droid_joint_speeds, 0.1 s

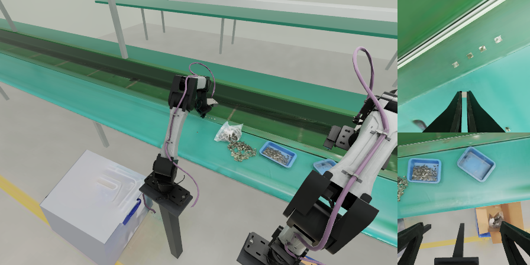R joints -14 74 91 -80 -7 -11, 271 -275 307, 48 1 -88, -2 -100 -2, 90. L joints 17 137 114 -58 0 39, 481 372 39, 16 4 -99, -37 -92 -10, 5. Camera -301 -134 736, 62 42 -67, 57 -82 0

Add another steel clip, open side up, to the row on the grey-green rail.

[0.00, 0.00, 0.00, 0.00, 0.00, 0.00, 0.00, 0.01, 0.21, 0.29, -0.05, -0.01, -0.73, 0.98]
